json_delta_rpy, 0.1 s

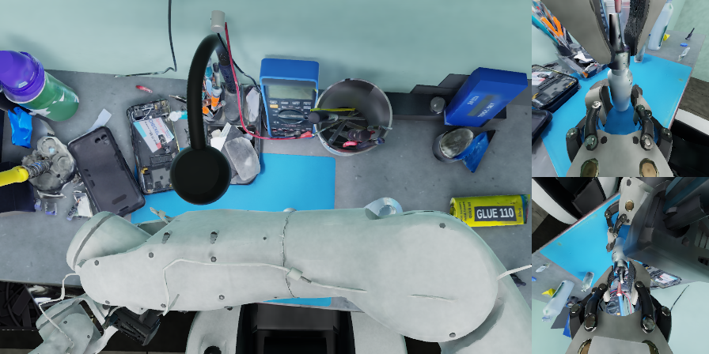R 262 183 113, 0 -1 -100, 50 87 -1, 24. L 263 176 40, 59 -80 -9, -80 -60 1, 33. Camera 290 1 890, 11 6 -99, 1 -100 -6

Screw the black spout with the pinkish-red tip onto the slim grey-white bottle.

{"right": {"rotation": {"roll": 0.0, "pitch": 0.0, "yaw": -5.2}, "grip": 0.15}, "left": {"grip": 0.00}}
